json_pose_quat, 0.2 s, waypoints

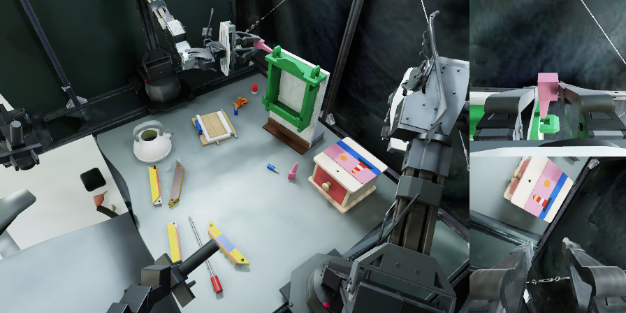R 188 -325 359, 37 26 -89, 72 52 46, 30. L 212 152 313, 100 -8 -3, 3 2 100, 21. Camera -311 -529 794, 35 55 -76, 84 -55 -1
{"right": {"position": [0.188, -0.325, 0.359], "rotation": [0.109, 0.445, 0.864, 0.208], "gripper": 0.030}, "left": {"position": [0.212, 0.152, 0.313], "rotation": [0.518, 0.522, 0.490, 0.468], "gripper": 0.021}}

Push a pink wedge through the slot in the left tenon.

{"left": {"position": [0.213, 0.142, 0.313], "rotation": [0.526, 0.519, 0.483, 0.470], "gripper": 0.000}}
